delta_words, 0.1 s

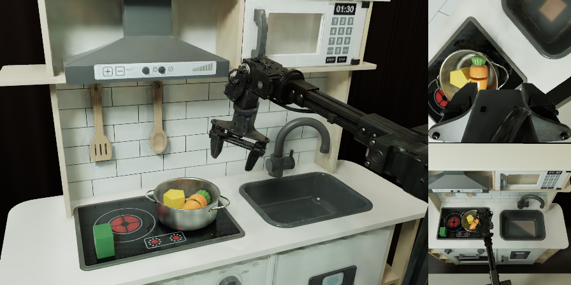R 42 257 591, -13 97 22, 92 20 -34, 50. Camera 391, 1 37 93, 100 -3 0

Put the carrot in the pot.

R right 31 up 17 tipnear 1 ccw 1 tipleft 1 open 1
